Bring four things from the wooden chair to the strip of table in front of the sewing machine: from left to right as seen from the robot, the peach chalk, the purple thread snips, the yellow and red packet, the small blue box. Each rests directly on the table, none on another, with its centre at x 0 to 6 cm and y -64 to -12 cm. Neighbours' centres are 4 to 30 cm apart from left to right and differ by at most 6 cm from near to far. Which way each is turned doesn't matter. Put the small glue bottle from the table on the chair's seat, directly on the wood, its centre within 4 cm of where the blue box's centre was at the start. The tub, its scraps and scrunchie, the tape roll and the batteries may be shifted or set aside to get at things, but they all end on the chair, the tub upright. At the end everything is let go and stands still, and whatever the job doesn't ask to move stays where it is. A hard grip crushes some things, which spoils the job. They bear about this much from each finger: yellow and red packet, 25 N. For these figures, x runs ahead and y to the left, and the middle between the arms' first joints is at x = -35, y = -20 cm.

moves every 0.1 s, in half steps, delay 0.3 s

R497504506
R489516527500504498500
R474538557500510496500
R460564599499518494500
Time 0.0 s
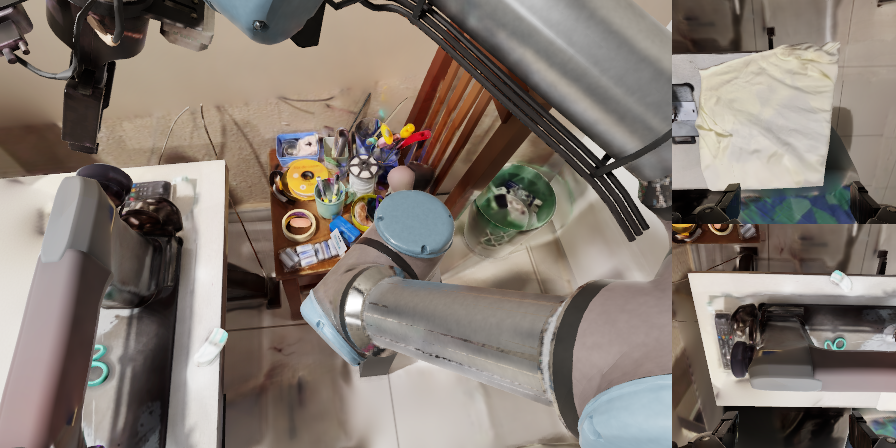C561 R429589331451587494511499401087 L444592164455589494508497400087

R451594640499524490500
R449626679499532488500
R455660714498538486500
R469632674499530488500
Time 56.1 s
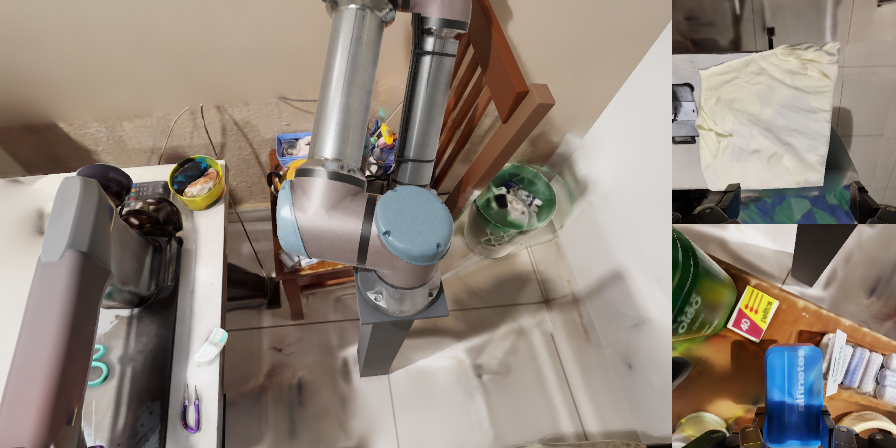C561 R500749396496600506417500444043 L444592164455589494508497400087

R498454484
R498454484
R498466486
R499476490
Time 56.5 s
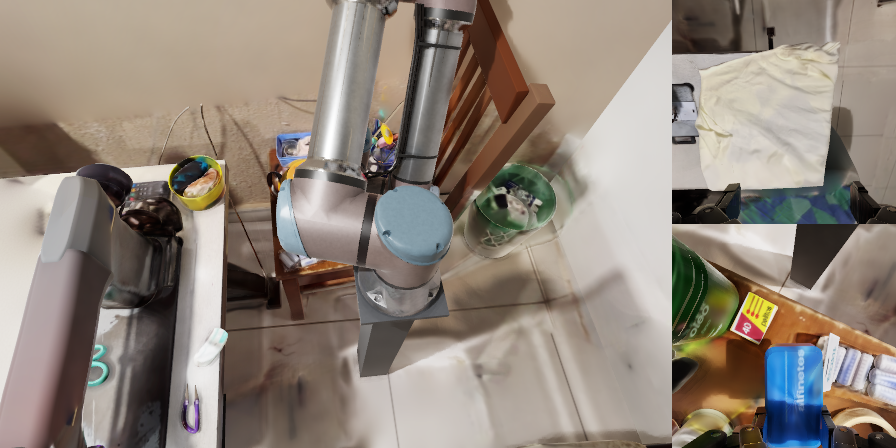C561 R500744395496600506417500444043 L444592164455589494508497400087

R499486494
R500492496
R500496498
hold
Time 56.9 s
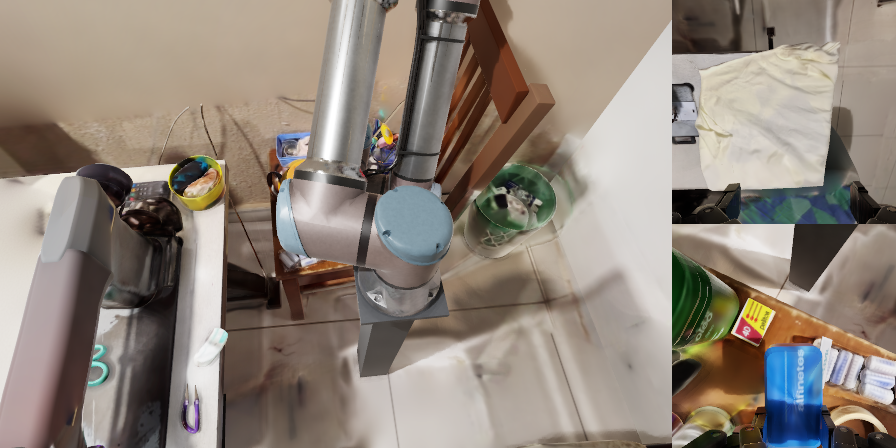C561 R500739394496600506417500444043 L444592164455589494508497400087

hold
hold
hold
hold
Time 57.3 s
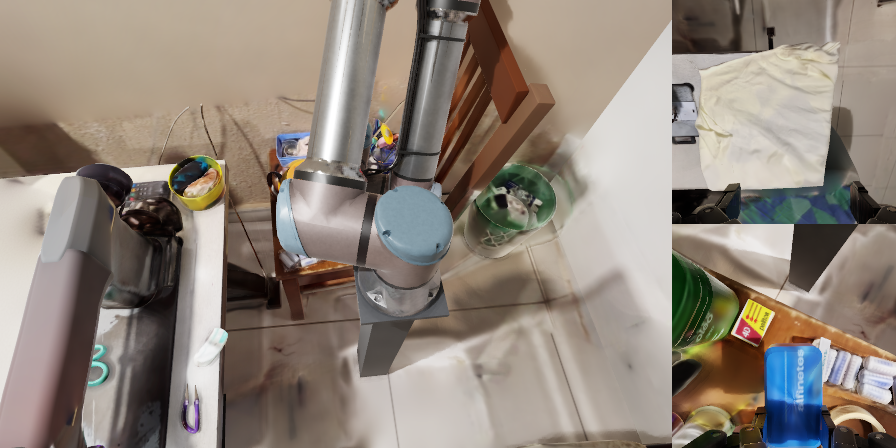C561 R500739393496600506417500444043 L444592164455589494508497400087

hold
R498500500
R494498501500502500490
R490494503500506500490
R485490506500510500490
R477484509498514500490
R469480509498520498490
R461474510498524498490
R455468509498528498490
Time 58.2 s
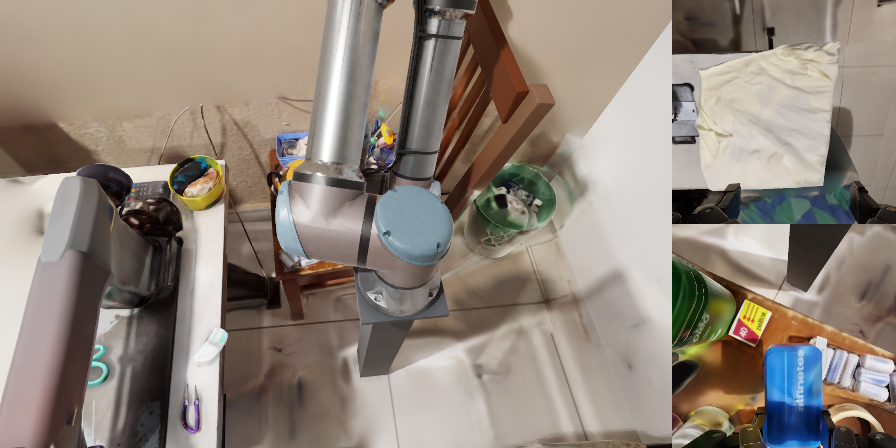C561 R499738393496600505416499446043 L444592164455589494508497400087

R447460508498532500490
R440454506498534500490
R434446503498538500490
R427440498498540498490
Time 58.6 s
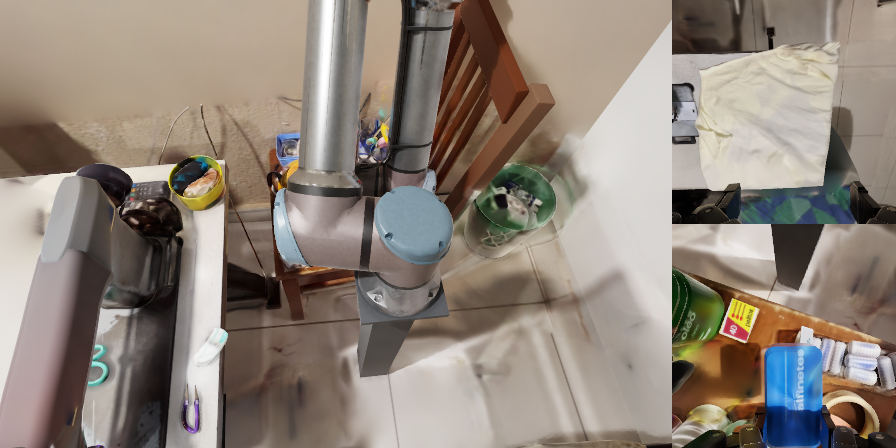C561 R495736394497600505412499453043 L444592164455589494508497400087

R421432491498542498490
R416426483498544498490
R413418475498546498490
R412412465500548498490
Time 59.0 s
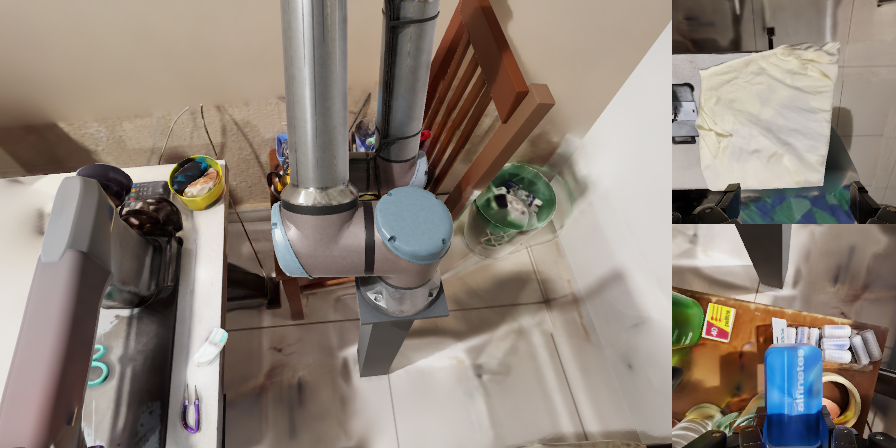C561 R487729394498600504405499468043 L444592164455589494508497400087

R411406455500550498490
R414402445500550498490
R416398435500550498490
R422394426502550498490
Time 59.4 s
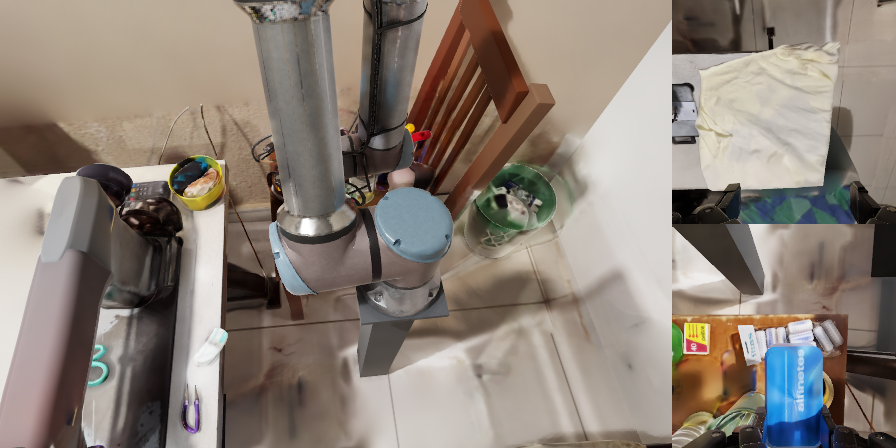C561 R476720391499600503401500487044 L444592164455589494508497400087

R429392417502550498490
R436392410502548500490
R445394403502548500490
R455398398504546500490
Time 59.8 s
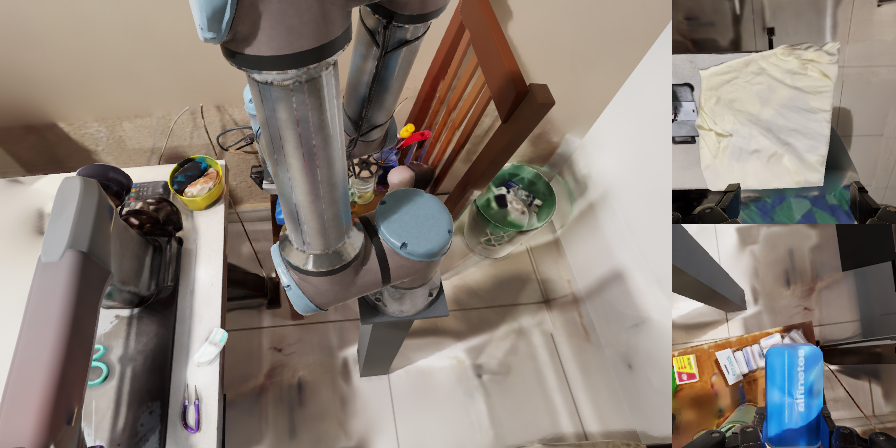C561 R466708384501600503400501508044 L444592164455589494508497400087

R465402397504544500490
R473406396504542500490
R481412399504538500490
R490418405504536500490
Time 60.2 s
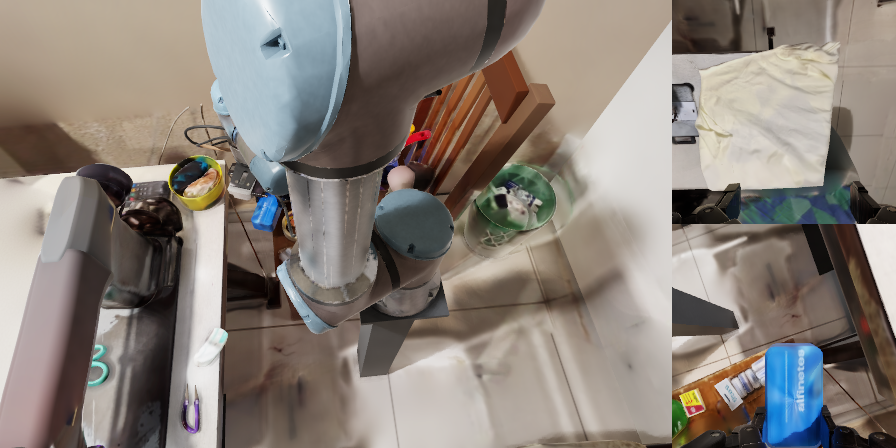C561 R459695373502600504404501528044 L444592164455589494508497400087

R496426410502534500490
R501434417502530500490
R504442427502526500490
R507452439502522500490
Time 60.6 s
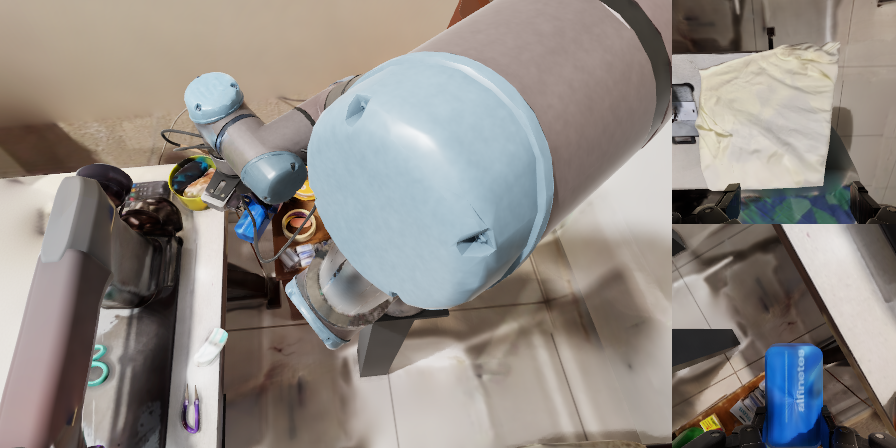C561 R457684360503600505410501543044 L444592164455589494508497400087

R507462453502518502490
R506472467502512502490
R504482479502508502490
R501490490
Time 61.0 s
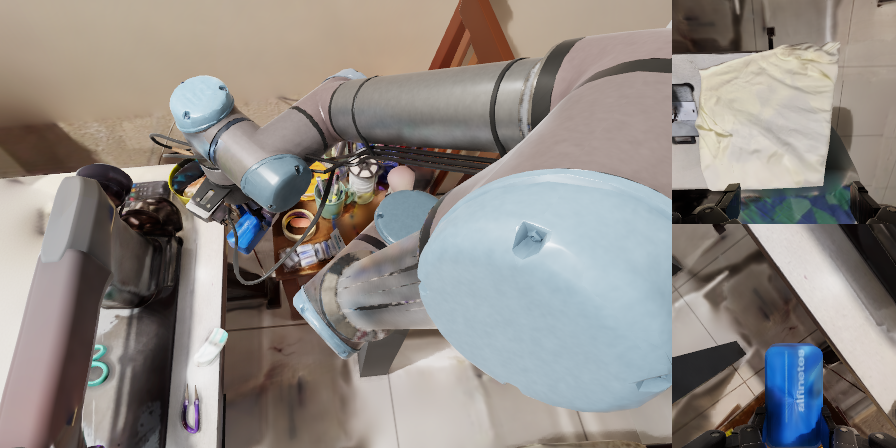C561 R457677351504600505415501553044 L444592164455589494508497400087

R499494494
R498496498
hold
hold
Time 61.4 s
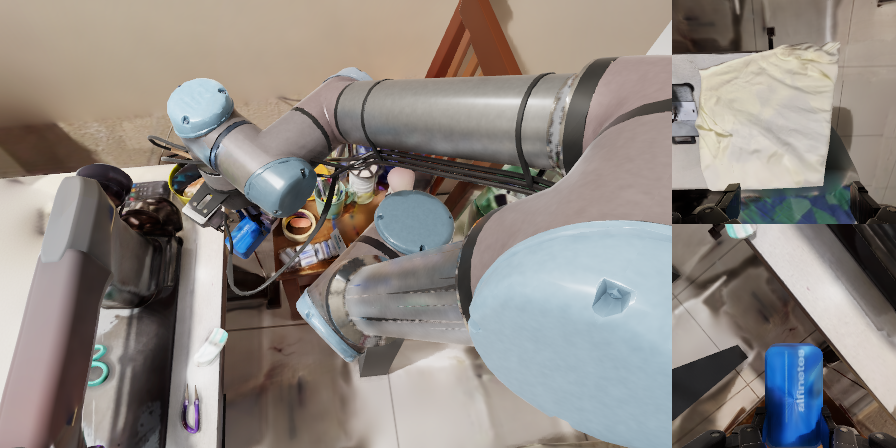C561 R458675348504600506418500557044 L444592164455589494508497400087

hold
hold
hold
hold
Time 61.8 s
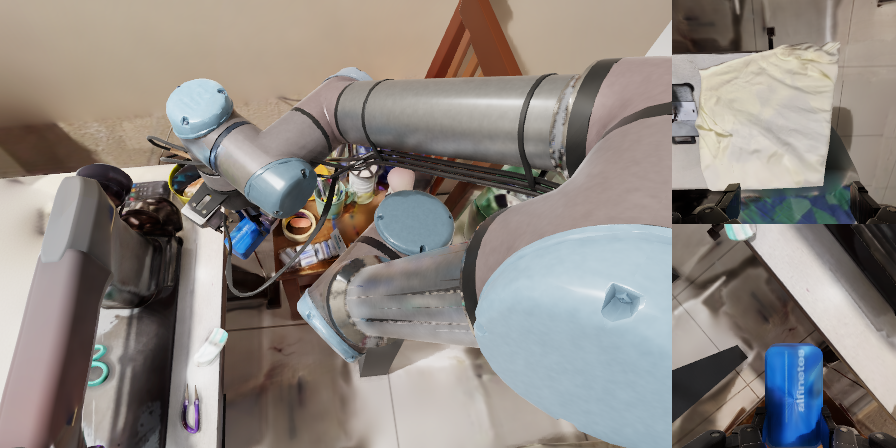C561 R458674347504600506418500557044 L444592164455589494508497400087

hold
R490506499
R480512498
R470516497
R461518496
R457520497
R455520495
R455522495
R455522495
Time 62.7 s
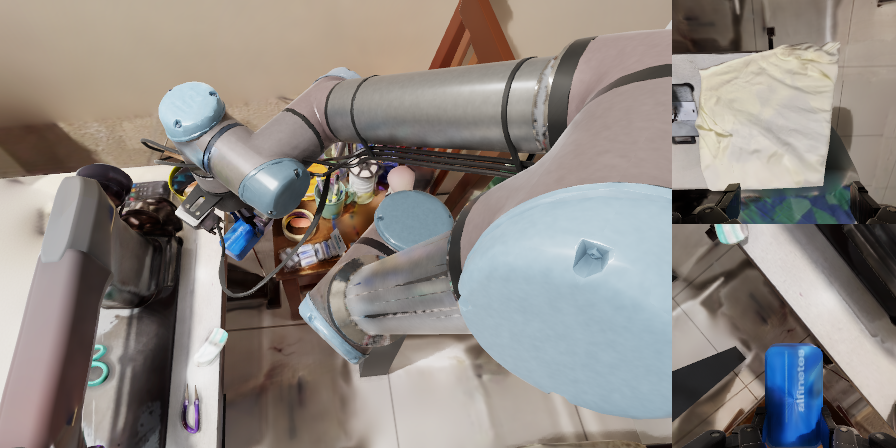C561 R454676347504600506418500557044 L444592164455589494508497400087

R465516496
R465516496
R463516496
R461518496
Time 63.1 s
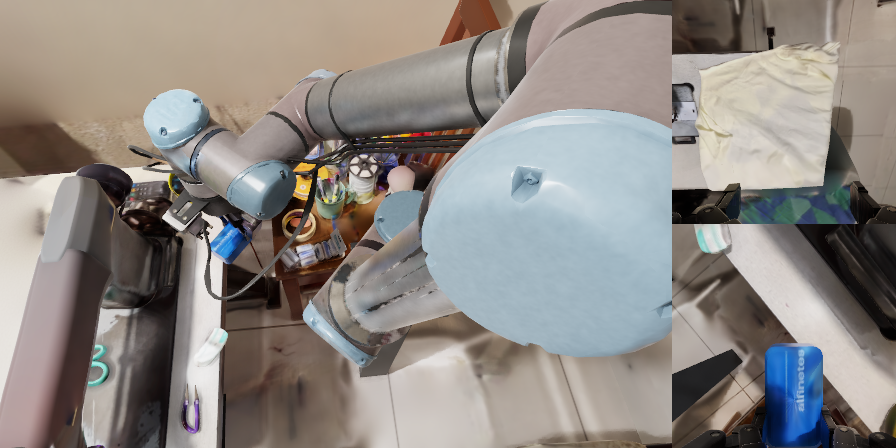C561 R449679347504600506418500557044 L444592164455589494508497400087

R457520497
R455522497
R455522495
R455522495
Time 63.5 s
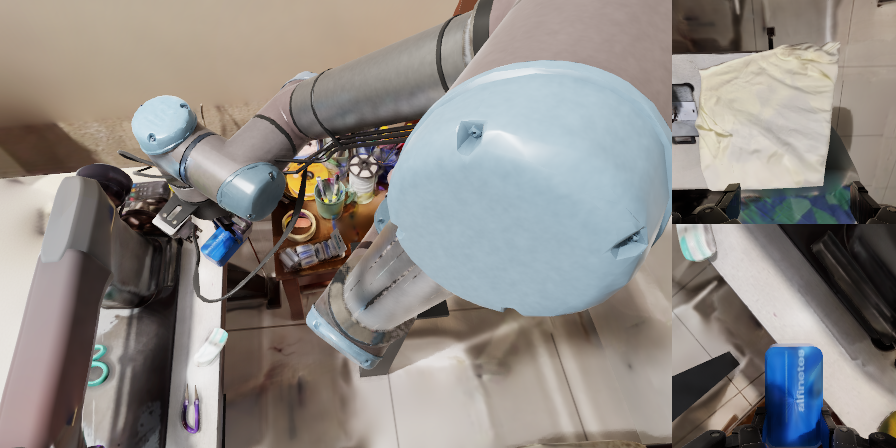C561 R445681346504600506418500557044 L444592164455589494508497400087

R455522495
R465516496
R472514497
R475510497
